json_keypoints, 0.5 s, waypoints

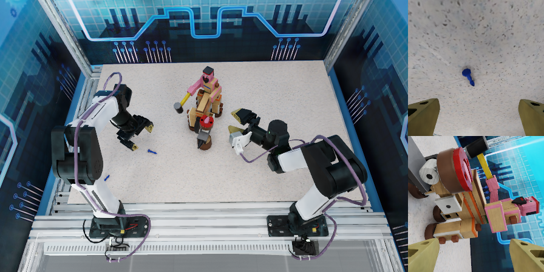R 342 -94 147, 63 77 -10, 26 -10 96, 64. L 313 247 79, -2 -26 -97, 80 -59 14, 72. Camera -165 -2 933, 49 1 -87, -1 -100 -2
{"right": {"points": [266.1, -186.5, 158.4, 331.1, -90.4, 106.2, 353.2, -98.5, 187.2]}, "left": {"points": [315.8, 277.7, 195.1, 349.5, 219.8, 85.5, 276.2, 273.5, 73.0]}}

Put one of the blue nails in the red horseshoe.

{"right": {"points": [269.1, -181.8, 165.0, 337.8, -86.5, 116.2, 356.5, -95.4, 197.9]}, "left": {"points": [318.5, 296.0, 165.0, 347.0, 237.6, 54.1, 259.9, 268.2, 54.0]}}
